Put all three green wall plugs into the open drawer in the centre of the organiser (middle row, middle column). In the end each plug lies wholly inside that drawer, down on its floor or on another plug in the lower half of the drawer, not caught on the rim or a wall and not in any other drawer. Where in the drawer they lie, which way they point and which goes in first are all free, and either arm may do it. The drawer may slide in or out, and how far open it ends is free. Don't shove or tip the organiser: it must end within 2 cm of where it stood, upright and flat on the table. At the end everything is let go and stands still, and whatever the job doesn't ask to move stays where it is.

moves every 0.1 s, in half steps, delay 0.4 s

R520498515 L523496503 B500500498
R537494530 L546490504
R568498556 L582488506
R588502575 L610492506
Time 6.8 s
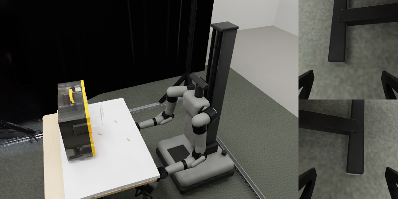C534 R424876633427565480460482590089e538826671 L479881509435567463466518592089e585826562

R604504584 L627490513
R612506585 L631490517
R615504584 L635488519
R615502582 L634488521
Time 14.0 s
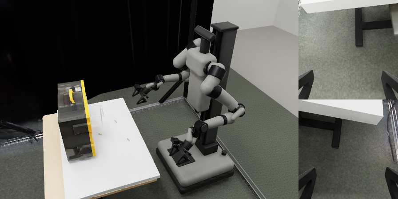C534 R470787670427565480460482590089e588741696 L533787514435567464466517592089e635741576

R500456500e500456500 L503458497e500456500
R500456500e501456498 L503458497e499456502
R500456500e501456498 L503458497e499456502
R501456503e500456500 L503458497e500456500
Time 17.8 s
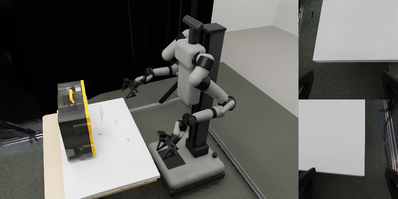C534 R450770663427565480460482590089e567724690 L513770507435567464466517592089e615725570

B520497500
B520497500
B519497500
B519497500
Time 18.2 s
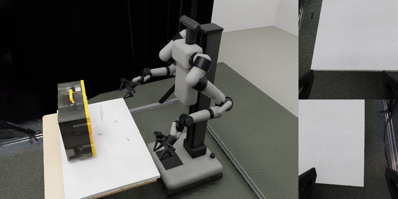C534 R445770662427565480460482590089e563724689 L508770506435567464466517592089e610725569

B519497500
B520497500
B520497500
B520497500
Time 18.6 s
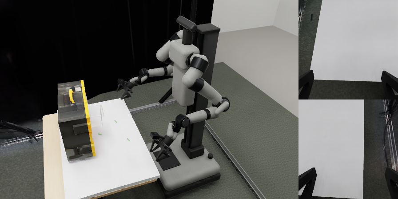C534 R440770661427565480460482590089e558724688 L503770505435567464466517592089e605725567

B520497500
B519497500
B519497500
B519497500
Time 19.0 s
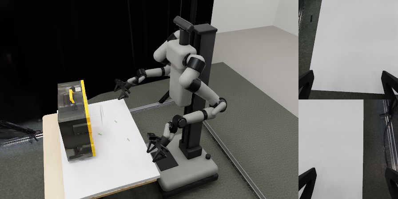C534 R435770659427565480460482590089e553724686 L499770503435567464466517592089e601725566

B520497500
B520497500
B520497500
B520497500
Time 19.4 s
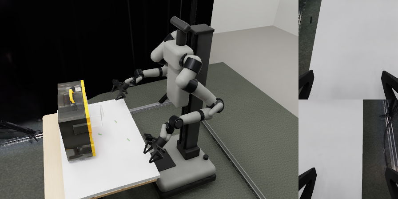C534 R431770658427565480460482590089e548724685 L494770502435567464466517592089e596725565

B519497500
B519497500
B519497500
B519497500
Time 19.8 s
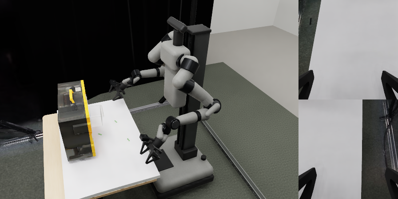C534 R426770656427565480460482590089e544724683 L489770501435567464466517592089e591725563

B520497500
B520497500
B520497500
B520497500
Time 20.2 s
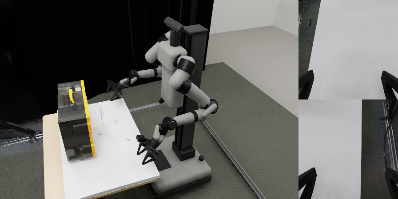C534 R421770655427565480460482590089e539724682 L485770499435567464466517592089e587725562

B519497500
B519497500
B519497500
B520497500
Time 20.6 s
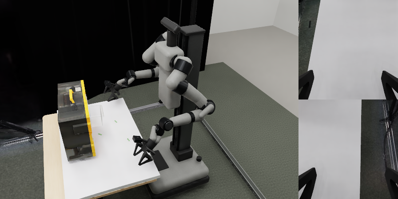C534 R417770654427565480460482590089e534724681 L480770498435567464466517592089e582725561

B520497500
B515498500
B510498500
B505499500
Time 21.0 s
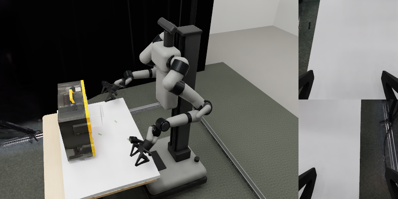C534 R412770652427565480460482590089e530724679 L475770497435567464466517592089e577725559

hold
hold
hold
L500500522502514496460
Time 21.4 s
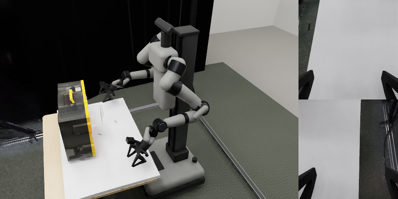C534 R408770651427565480460482590089e526724678 L472770495435567464466517592089e574725558

L502500542504526491460
L504504573506546485460
L506506591508558480474
L508508607508568475490
L507504615504576474500
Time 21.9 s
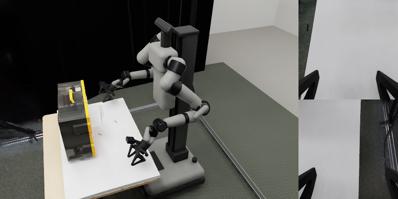C534 R408770651427565480460482590089e526724678 L472770498434568467471517594065e575722555

L508506629501582472500e457370363
L511504630501580470500
R496490500 L511498619496576472500
R496496500 L509498616492578473500e255322360
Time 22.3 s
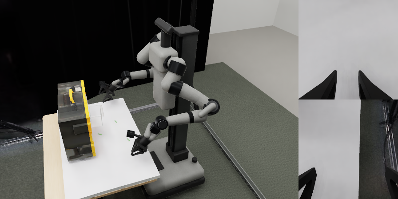C534 R408770651427565480460482590089e526724678 L473771514438578496510514599028e581707536

L513504609490574472500e236346415
L517510615488574471500e227374465
L521516602489562474500e268410502
L518512581491550479500e320440523
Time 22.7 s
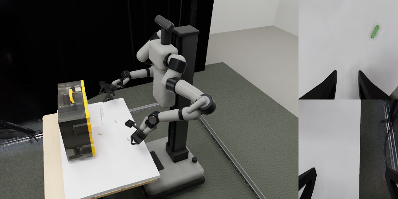C534 R409770652427566480460483590089e526720678 L474772537456587522556508582028e563682510

L514508540496526490500e407472520
L506504507499506497500
L497500497
L495498496
